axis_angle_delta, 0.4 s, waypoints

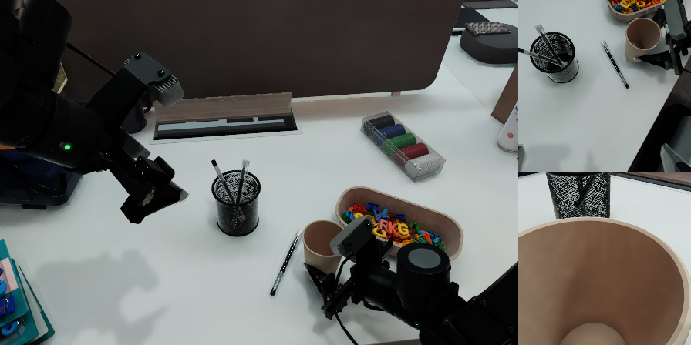R 334 -107 51, 76 57 -30, 60 -80 0, 61. L 306 120 303, 32 -54 -78, -85 -53 2, 87. Camera -23 48 607, 72 -10 -69, -13 -99 0

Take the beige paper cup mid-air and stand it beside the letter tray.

right position: 0.0 -0.1 -1.1; rotation: -0.46 -0.30 -0.84 0.2; gripper: 5.9
left rotation: 0.06 -0.27 -0.96 0.1; gripper: 8.8
